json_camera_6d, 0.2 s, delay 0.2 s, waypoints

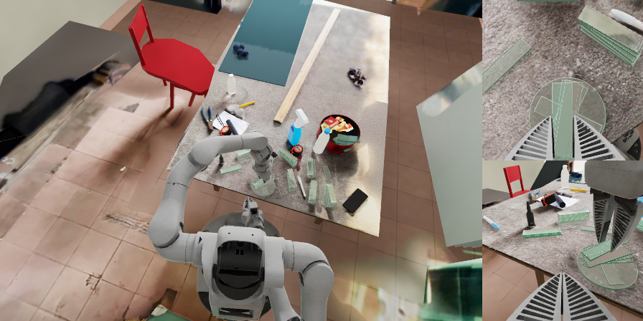R 38 205 1328, -12 -44 89, 99 -11 8, 0. L 121 105 1411, 9 44 89, 63 67 -39, 27. Camera 1323, 2 -52 -85
{"right": {"position": [0.038, 0.205, 1.328], "rotation": [-0.062, -0.889, -0.454, 0.991, -0.111, 0.081], "gripper": 0.000}, "left": {"position": [0.121, 0.105, 1.411], "rotation": [0.768, -0.602, 0.219, 0.635, 0.667, -0.391], "gripper": 0.027}}

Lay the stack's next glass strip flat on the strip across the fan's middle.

{"right": {"position": [0.038, 0.206, 1.328], "rotation": [-0.061, -0.888, -0.455, 0.991, -0.110, 0.081], "gripper": 0.000}, "left": {"position": [0.129, 0.110, 1.411], "rotation": [0.756, -0.614, 0.226, 0.649, 0.657, -0.385], "gripper": 0.017}}
